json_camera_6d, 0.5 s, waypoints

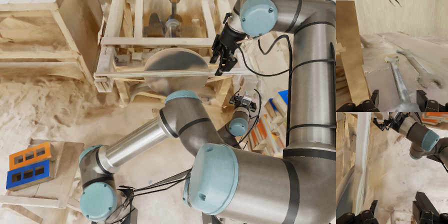R 178 -166 740, -21 56 80, 18 83 -53, 60. L 430 -80 1119, 38 -49 78, 91 36 -22, 64. Camera 937, 0 -54 -84
{"right": {"position": [0.178, -0.166, 0.740], "rotation": [0.961, -0.033, 0.273, 0.180, 0.828, -0.532], "gripper": 0.060}, "left": {"position": [0.430, -0.080, 1.119], "rotation": [0.174, -0.790, -0.587, 0.907, 0.361, -0.218], "gripper": 0.064}}

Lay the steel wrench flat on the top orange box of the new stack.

{"right": {"position": [0.178, -0.166, 0.740], "rotation": [0.962, -0.033, 0.272, 0.179, 0.827, -0.533], "gripper": 0.060}, "left": {"position": [0.431, -0.078, 1.121], "rotation": [0.174, -0.791, -0.587, 0.903, 0.366, -0.226], "gripper": 0.064}}
